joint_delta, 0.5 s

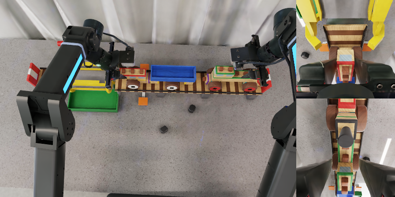R joints -13 146 136 -81 -15 -102, 481 -319 176, 2 25 -97, -100 2 -2, 47. L joints -8 152 132 -67 31 85, 499 93 130, -3 -52 -85, 100 -5 0, 31. Camera 150 3 845, 33 1 -94, -1 -100 -1

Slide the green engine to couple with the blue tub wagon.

R510513450559497517499 L500500500500500500469
